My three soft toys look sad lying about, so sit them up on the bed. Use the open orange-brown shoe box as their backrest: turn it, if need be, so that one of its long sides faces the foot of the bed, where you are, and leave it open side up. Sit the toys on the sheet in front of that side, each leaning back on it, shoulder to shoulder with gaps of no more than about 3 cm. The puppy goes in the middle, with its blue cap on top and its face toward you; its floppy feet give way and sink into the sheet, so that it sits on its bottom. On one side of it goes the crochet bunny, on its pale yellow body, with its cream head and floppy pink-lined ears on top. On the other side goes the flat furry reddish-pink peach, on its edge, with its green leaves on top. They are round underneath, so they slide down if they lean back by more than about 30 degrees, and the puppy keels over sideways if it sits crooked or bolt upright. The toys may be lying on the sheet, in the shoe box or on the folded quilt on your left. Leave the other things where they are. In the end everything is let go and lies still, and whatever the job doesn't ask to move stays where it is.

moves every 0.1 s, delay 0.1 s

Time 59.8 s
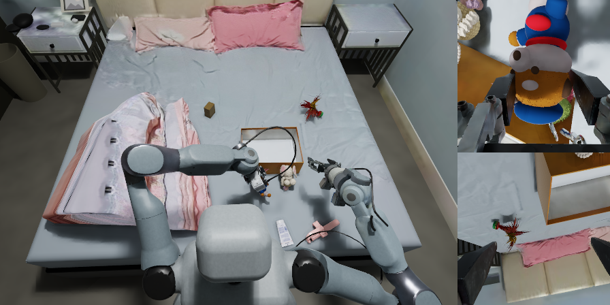C558 R594737389489559580402482499090e636720252 L531763375525594522411531468048e432654340

L511497502513513500490
L511497501513513500490e500503502
L511498502513513500490e498506504
L513499500512514500490
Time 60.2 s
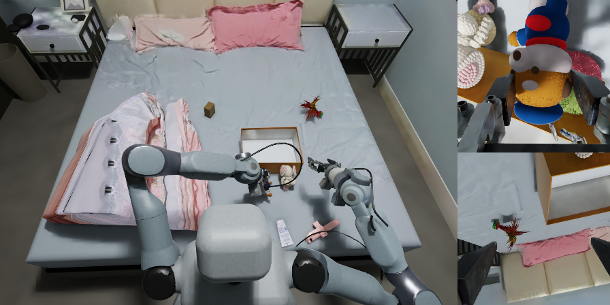C558 R594737389489559580402482499090e636720252 L535762377531589535407535492048e433653339

L513498502513514500490
L513498503513513500490
L513499504513513500490e501508506
L514500506514513501490e500512509
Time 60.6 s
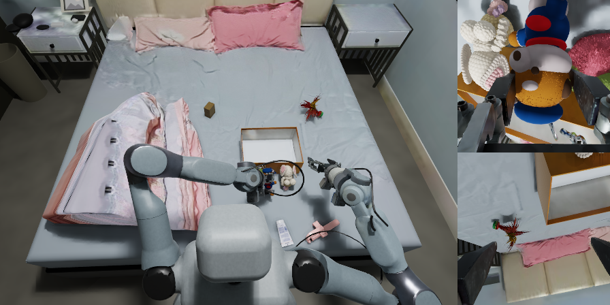C558 R594737389489559580402482499090e636720252 L541761379539581544408535517048e435653339

L515501505512512500490
L510501502507508500490
L504505505503504500490
L505505508503503500490e495518511
